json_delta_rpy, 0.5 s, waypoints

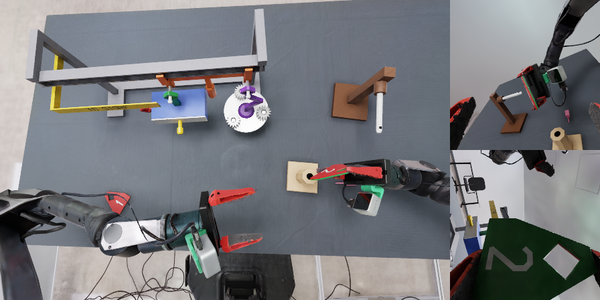R 329 -217 248, 8 95 30, -1 -30 95, 80. L 244 -26 329, 16 -99 0, -85 -13 -50, 94. Camera 304 -8 717, 15 7 -99, -2 -100 -7

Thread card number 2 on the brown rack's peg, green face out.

{"right": {"position": {"x": 72.0, "y": -149.7, "z": -96.3}, "rotation": {"roll": -18.7, "pitch": 3.0, "yaw": -34.8}, "grip": 0.65}, "left": {"position": {"x": 0.6, "y": 0.6, "z": -0.4}, "rotation": {"roll": 0.0, "pitch": 0.2, "yaw": 0.2}}}
